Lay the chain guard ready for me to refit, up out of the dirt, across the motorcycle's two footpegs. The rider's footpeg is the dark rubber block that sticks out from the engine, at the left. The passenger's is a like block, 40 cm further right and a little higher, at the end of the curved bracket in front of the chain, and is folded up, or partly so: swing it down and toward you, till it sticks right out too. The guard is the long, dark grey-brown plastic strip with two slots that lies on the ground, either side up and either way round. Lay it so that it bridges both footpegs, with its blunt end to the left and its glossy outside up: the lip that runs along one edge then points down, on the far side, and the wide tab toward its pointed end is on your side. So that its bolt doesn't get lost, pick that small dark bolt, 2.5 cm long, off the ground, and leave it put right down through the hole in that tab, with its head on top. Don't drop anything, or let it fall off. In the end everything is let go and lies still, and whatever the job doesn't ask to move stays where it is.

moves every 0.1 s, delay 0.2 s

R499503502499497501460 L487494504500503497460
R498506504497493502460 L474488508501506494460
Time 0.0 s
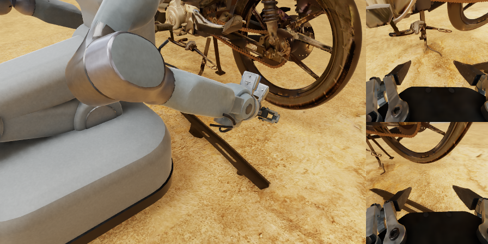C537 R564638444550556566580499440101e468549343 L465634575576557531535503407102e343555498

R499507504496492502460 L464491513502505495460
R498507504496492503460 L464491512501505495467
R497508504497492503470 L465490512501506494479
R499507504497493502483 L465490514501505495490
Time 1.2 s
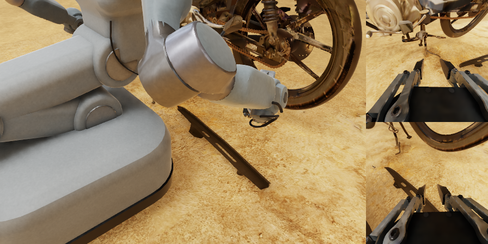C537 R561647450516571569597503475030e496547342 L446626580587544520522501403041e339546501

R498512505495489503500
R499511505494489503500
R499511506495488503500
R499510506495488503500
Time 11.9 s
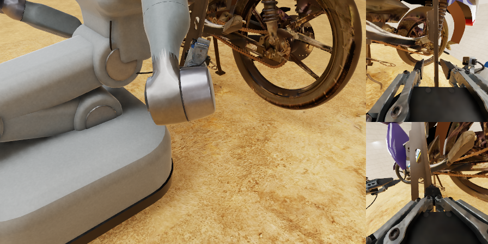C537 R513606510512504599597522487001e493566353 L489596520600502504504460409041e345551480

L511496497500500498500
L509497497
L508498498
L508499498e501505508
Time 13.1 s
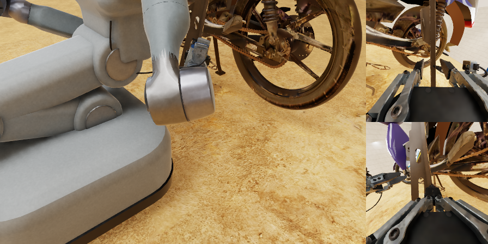C537 R514606510513504599597522487001e493566353 L497594517600500504503459409041e346557484

L510500502
L518500503
L519499503500501499500
L515501501e508515510
L511502502
L509502500
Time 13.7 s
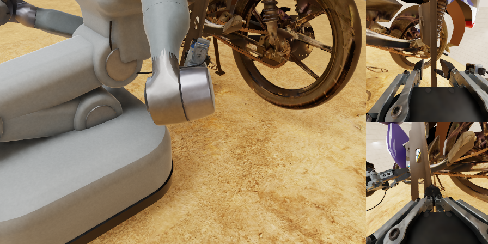C537 R514606510513504599597522487001e493566353 L503593518600499503502459409041e349562485

L507502500
L507502500
L507502501
L507502501e503506509
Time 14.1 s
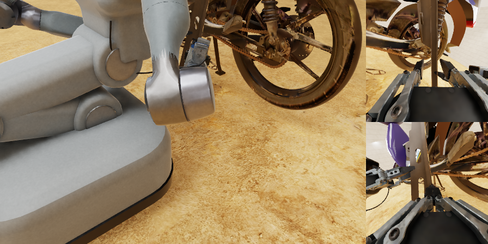C537 R514606510513504599597522487001e493566353 L507593518600499503502459409041e351565487

L506502500e502505510
L503501499
hold
L500502501500500500460
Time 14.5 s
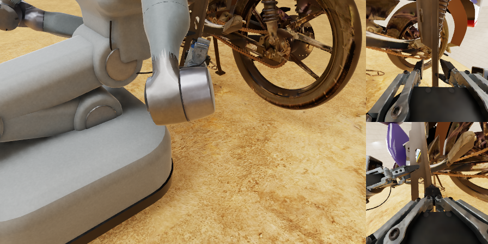C537 R514606510513504599597522487001e493566353 L509593518600499503502459409041e353567490

L500502501500500500460
L500502500499500500471
L499501500499500500491
hold
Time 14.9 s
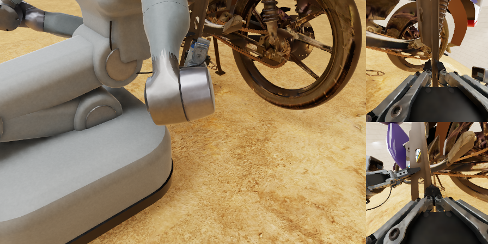C537 R514606510513504599597522487002e493566353 L510593518600499503502459409006e353567490

hold
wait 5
R500500500500500500529
R500500500500500500529
R500500500500500500522
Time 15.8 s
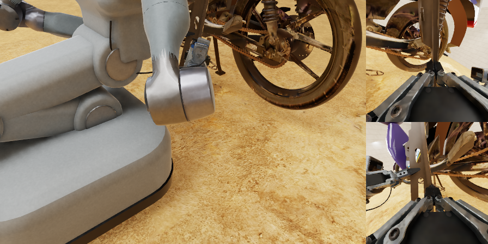C537 R513606510513504599597522487004e493566353 L509594518600499503502458409002e353567490

R500501500500500500506 L501496499
L501496499
L501497499
L501498499
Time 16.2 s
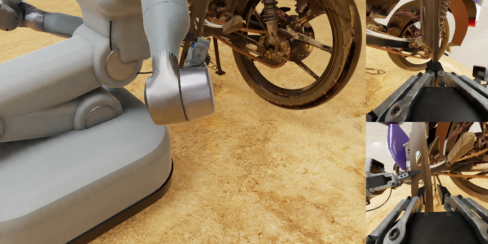C537 R513606510513504599597522487029e493566353 L509594518600500503503458409002e353567490

R498500487 L494498508
R497499474 L488499516
R499497473498498500540 L487501517502499500499
R503494478497497498540 L489502512503499500499
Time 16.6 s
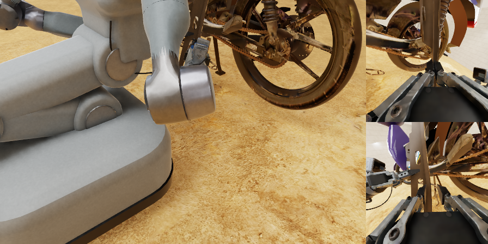C537 R513606507513503599597522487029e494563351 L508594520600499502502458409002e352566491

R512486489495495495540 L489503511505498501499
R517484497493493494522 L487503512508497502499
R523476506493491491511 L485503512510497502499
R526475510492490490500 L484501513512496502499
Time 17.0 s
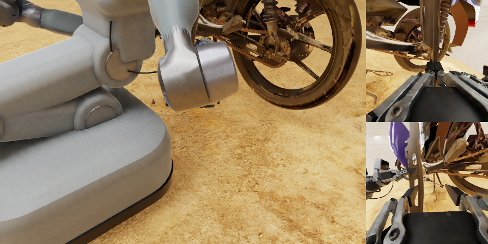C537 R516604499507510599598518491074e502552346 L503594525600499504504463407002e349563492

R527473511492490489500 L482502514515495502499
R527474511492490489500 L481502515517495502499
R527475511492490490500e529485508 L481504515517495503499
R528475511492490489500 L481505514516494503499
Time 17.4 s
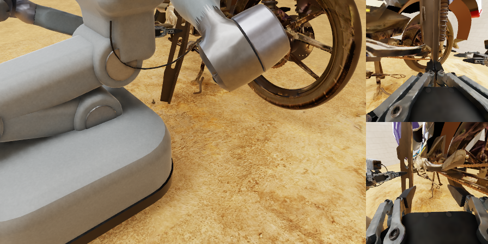C537 R526595502495522597600504504081e518542346 L497594530600500510509483402002e347559490

R528475511492490489500 L483505512515494502499
R529475510492490489500 L484504511514495502499
R531476511492491489500 L485504511512496503499
R531477512491491490500 L486504511512496502499
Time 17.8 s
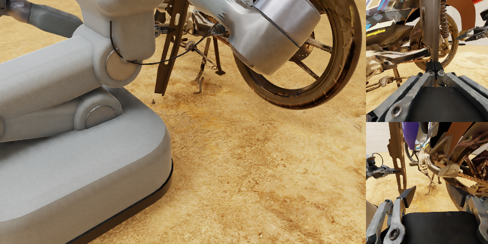C537 R535587505486534593598494518081e527538350 L491595534599499516516504401002e346556485

R524481510494493492500 L490503508509497501499
R521485512496495493500 L489504509509496502499
R517491512494494494500 L486503510512495502499e497494497
R511497518497496496500 L484504511513495502499e496494500
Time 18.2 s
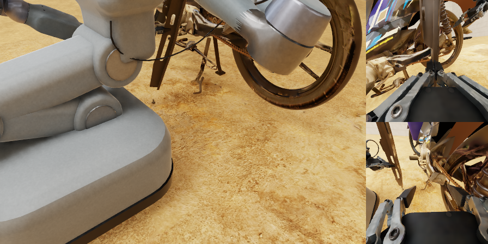C537 R547578509479549585593483533081e537543359 L486595538598499521521523405002e346554480

R504505522 L485505509513496503499
R497508513 L484505511513496502499
R499502504 L484504512513495502499e498497500
Re504491499 L485505511513495502499e495495506
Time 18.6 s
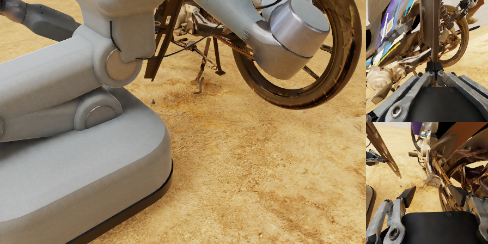C537 R549578516477553582590480538081e543549368 L480596542596496526525541412002e346553477

Re505490498 L488504506510497502499
L490504506507497502499
L493502505504498501499e493495513
L494502504504499500499e489494521
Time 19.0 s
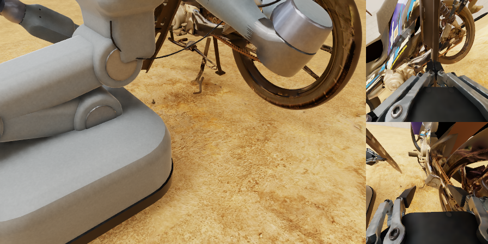C537 R550579517478553582590480538081e544548369 L475597545595494530529556422002e346552477

L494504501505499501499
Re504491499 L493504503506498501499
Re504490498 L493502505506498501499e494496513
L493502506505498501499e489493523
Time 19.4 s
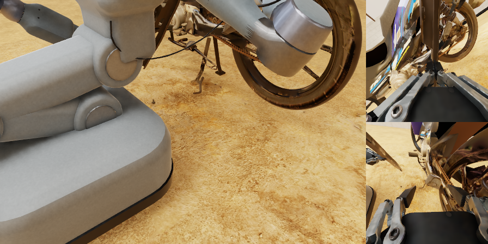C537 R549579517477553582590480538081e544548369 L473597546594492532530562427002e344551480

L497503501
L498503499
hold
hold
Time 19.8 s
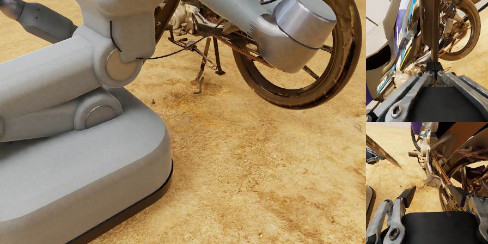C537 R550579517478553582590480538081e544546368 L472597548594491533531566431002e342549484

hold
hold
hold
R496508512499499501500
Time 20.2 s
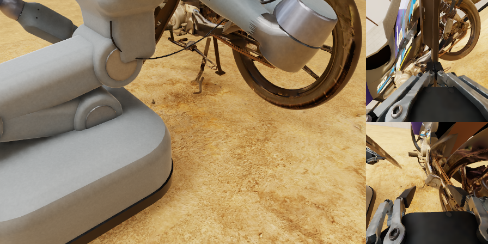C537 R550579517477553582590480538081e545546369 L471598548594491533531566431002e342549484

R491517524498498501500
R491514520
R495508512
R499507509
R497508509e505501508
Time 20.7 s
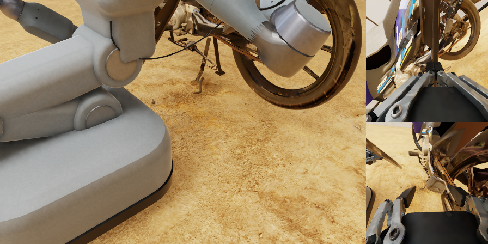C537 R547583523475554581590481540081e546551375 L471598548594491533531566431002e342549484

R498507509e505499507
R493506505502503498500
R489506502503507496500
R478507496505510494500
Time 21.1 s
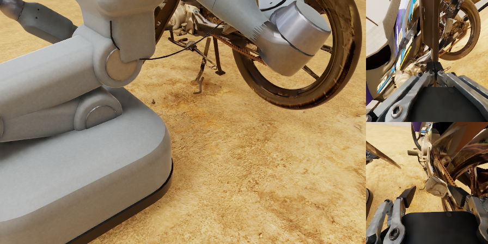C537 R546586526476554580590481540081e548552378 L471598548594491533531566431002e342549484

R475506495506513492500
R469509494506513493500
R465511496506513494500e480513489
R461514498505510497500e483517497
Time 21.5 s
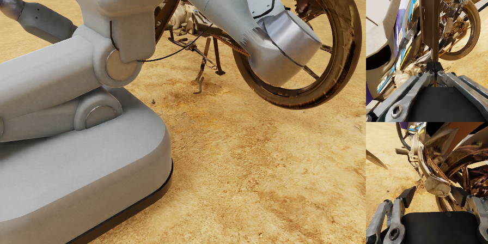C537 R544588527500548588593467518082e541556372 L471598548594491533531566431002e342549484

R456517500503505499500
R459519502
R467517503
R478513503
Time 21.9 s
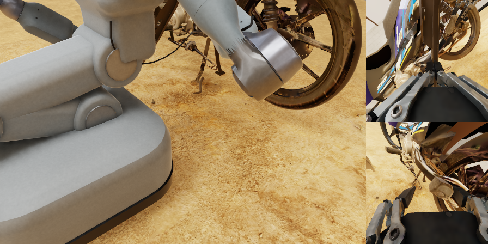C537 R535591527517541590591458502084e534562370 L471598548594491533531566431002e342549484

R481513504
R485512505
R485512504e503505509
R488511503e504503508
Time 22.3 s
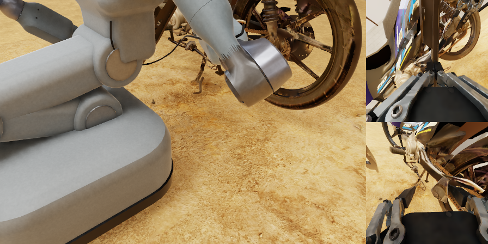C537 R527596529517540590591459501084e531567373 L471598548594491533531566431002e342549484

R491509502
R492509503
R493509504
R494509504
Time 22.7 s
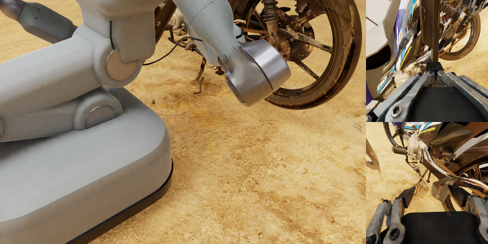C537 R524598530516540590591459502084e532568375 L471598548594491533531566431002e342549484

R495509503e504502507
R497507502e505500505
R497506501
R498506501
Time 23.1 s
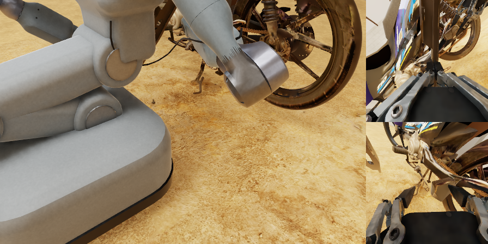C537 R522599531516540590591459502084e532570376 L471598548594491533531566431002e342549484

R498506501
R498506501
R498506501
R498506501
R498506501499500501507
R498506501
R498505501
R498505501
R498506501
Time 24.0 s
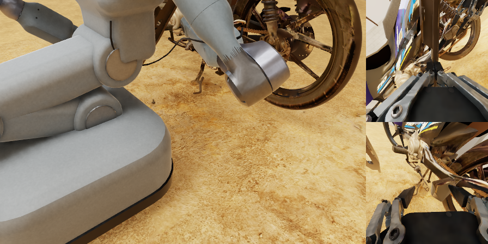C537 R522599531517540590591459502085e532569376 L471598548594491533531566431002e342549484

R498506501
R498505501
R498506501
R494503486 L505498502506498501499
R491500472 L510496504512496501499
R492498478 L507495506508497500499e499505512
R497500480 L505496506506497500499e494500523
R503505472 L508497502508498501499
R504509467 L509497501508497501499
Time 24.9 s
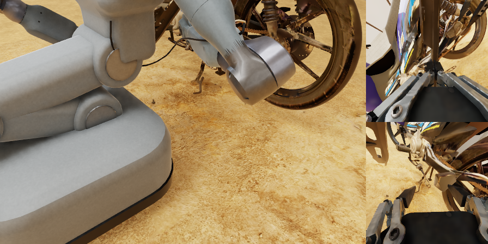C537 R519600524516542589592460503082e532564371 L474596549593488536533573440002e344552484

R504504468500498503500 L508496505509496501499e502507507
R505499466500496505500 L508495504509496501499e501507511
R507498468500496504500 L509495502509498501499
R506494469500495506500 L508496503508498500499
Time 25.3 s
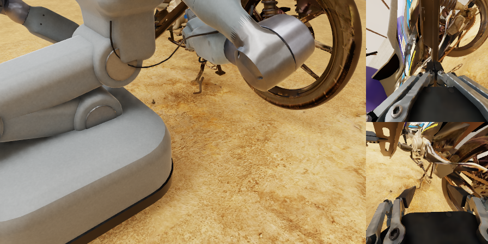C537 R521602511513541590593463504082e533547359 L477595551591485538533581452002e344554487

R507490467500494509500 L508496505509497500499
R510488467500493509500 L508497504509496501499
R507494479500496505500 L505497503505497501499
R508495478500496505500 L506496503506498500499
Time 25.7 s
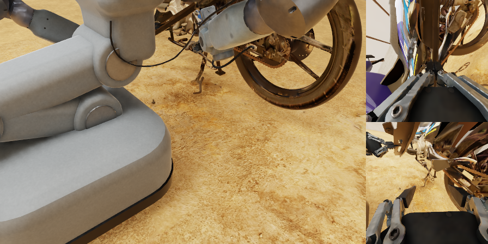C537 R523599497500541591596474511082e537522352 L480594551590481539534587465002e347558487

R505490472500494509500 L508495504509497501499
R511491466499493508500 L509495506510496501499
R510489467500493509500 L510495506511496501499e507512506
R512490467500493509500 L511495507511496501499e507513509
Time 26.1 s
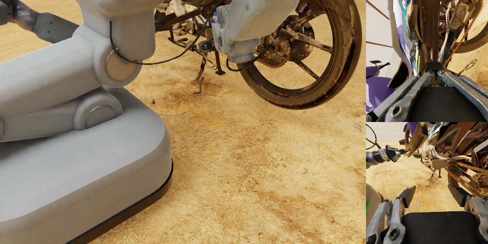C537 R525594487488540591597485519082e537502353 L483592553589478540534591476002e349561486

R512491467500493509500 L512495505511497501499
R509496480500497504500 L514496507511496500499
R505502493 L516497510510496500499
R498501499 L517499512508497500499e512517514
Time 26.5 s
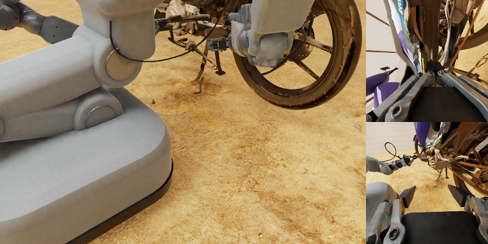C537 R528590475475536590596498528082e536489355 L487591555587473540533594493002e352566488

L517500513506498501499e510515518
L521503515503499501499
L522504517
L519503516
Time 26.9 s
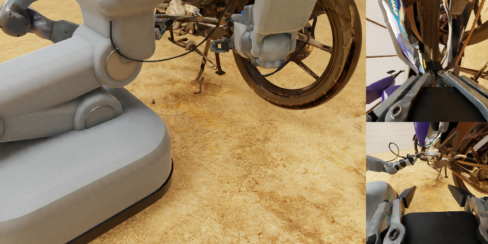C537 R529590474475536590596498528082e536488355 L494591559586469541532595504002e358573492

L515503513
Re496504495 L513503510e509509514
Re496505495 L511502509e507507514
L509502507
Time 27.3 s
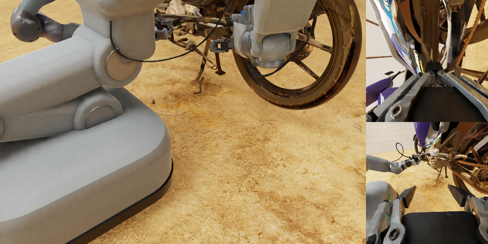C537 R529590474475536590596498528082e536488355 L501592565586469541532595504002e363579496

L507501507
L506501507
L506501506
L506501505
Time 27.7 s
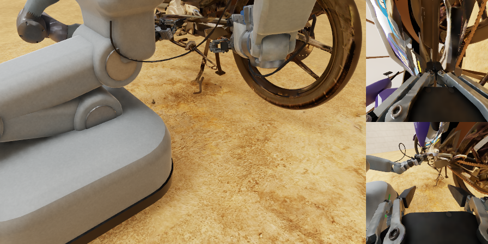C537 R529590474475536590596498528082e535489354 L504593567586469541532595504002e365581499

L506501505
L504500504
Re497503497 L502500502
Re497503497
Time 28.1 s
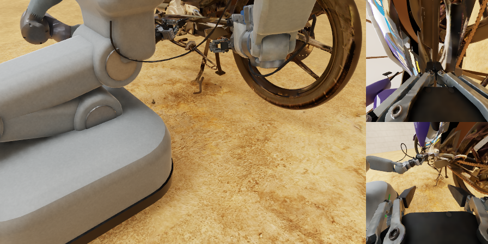C537 R529590474475536590596498528082e535489354 L506594569586469541532595505002e367582501

hold
hold
hold
hold
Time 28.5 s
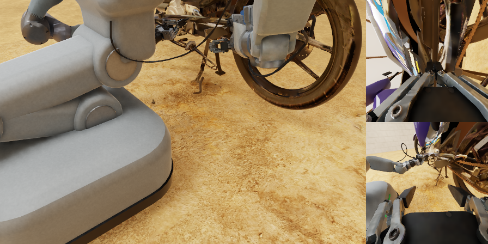C537 R529590474475536590596498528082e534489353 L507594569586469541532595504002e368583501

hold
hold
hold
L500504500
L500507500
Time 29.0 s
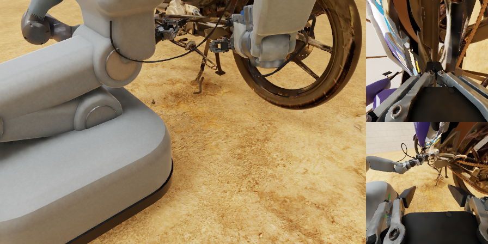C537 R529590474475536590596498528082e534490353 L507594569586469541532595504002e368583501

L499509500
L500508500
L500508499
L500507499
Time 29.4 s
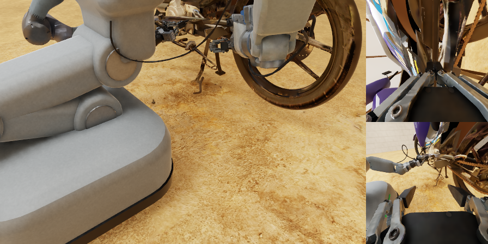C537 R529590474475536590596498528082e534490353 L507596569586469541532595504002e369583501

L500507499
L501504499e500500506
L501502499e499499506
L500501499500501500529
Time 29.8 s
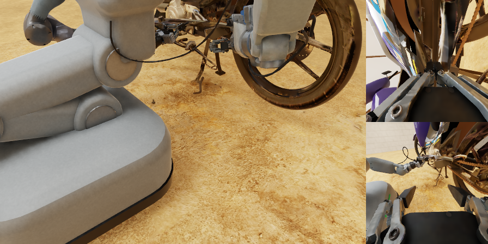C537 R529590474475536590596498528082e534490353 L507599569586469541532595504002e369584501

L500501499500500500529
L500500499500500500522
L500501500500500500506
hold
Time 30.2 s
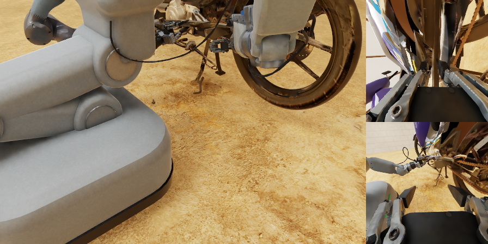C537 R529590474475536590596498528082e534490353 L507599569586469541533594504026e369584502

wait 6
L489504494
L477508489
L475515489497501503500
L478518492494501504500
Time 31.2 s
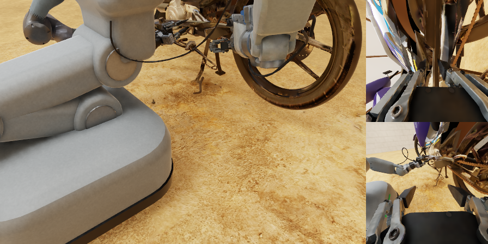C537 R529590474475536590596498528082e534490353 L504599568585468541533594504029e368583502

L482518494489502505500
L485520495486503507500
L486518496486503508500
L487518496485503508500
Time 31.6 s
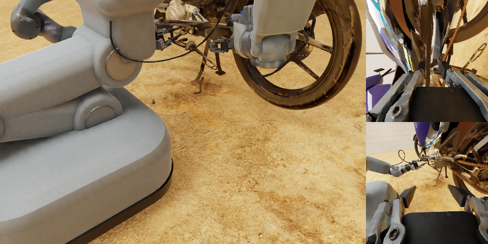C537 R529590474475536590596498528082e534490353 L496608564588479542527596492029e360576500

L487518496485503507500
L487517496486503507500
L487519496485503508500
L487519496484503508500
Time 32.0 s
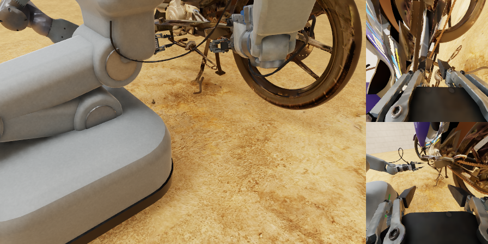C537 R529590474475536590596498528082e534490353 L490617563592499540514594470029e353569500

L486521496484503508500
L485522496484504508500
L484523495484504508500
L484523496484503508500
